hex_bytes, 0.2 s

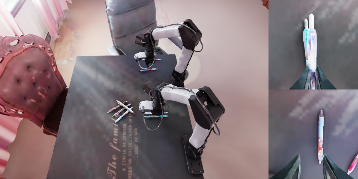R 101 868 817, 0 100 -8, -15 8 99, 37. L 128 901 460, -1 100 4, -2 -4 100, 10. Camera 948, 0 82 57, 100 0 0

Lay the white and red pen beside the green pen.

80884C8117B97F87F39D67F07C78258317FA801F50
